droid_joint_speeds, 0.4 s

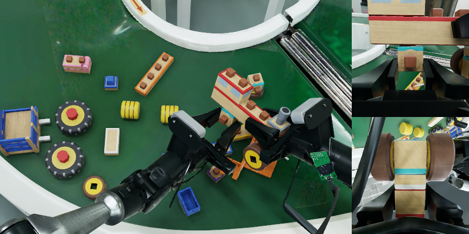R joints 10 97 -71 81 47 -76, 410 -51 226, 47 81 -35, -74 58 33, 31. L joints -37 103 -54 -1 -36 -6, 422 -4 177, 81 -57 -11, -56 -82 11, 31. Camera 10 22 1019, 42 9 -90, 20 -98 0

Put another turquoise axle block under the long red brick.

[-0.01, 0.01, 0.00, -0.01, 0.02, 0.00, 1.00, 0.08, -0.01, 0.00, 0.30, 0.04, -0.28, 1.00]
